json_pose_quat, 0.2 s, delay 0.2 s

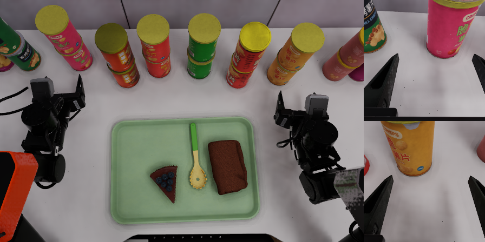R 407 -283 62, 94 -7 -32, -7 -100 0, 84. L 457 323 67, 95 5 -31, 6 -100 0, 83. Camera 159 18 845, 24 0 -97, -1 -100 0
{"right": {"position": [0.407, -0.283, 0.062], "rotation": [0.021, 0.812, -0.030, 0.582], "gripper": 0.084}, "left": {"position": [0.457, 0.323, 0.067], "rotation": [0.017, -0.808, -0.024, -0.588], "gripper": 0.083}}

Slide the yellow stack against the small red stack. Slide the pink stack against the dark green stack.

{"right": {"position": [0.412, -0.266, 0.066], "rotation": [0.006, 0.808, -0.011, 0.589]}, "left": {"position": [0.460, 0.308, 0.067], "rotation": [0.002, -0.808, -0.001, -0.589], "gripper": 0.085}}
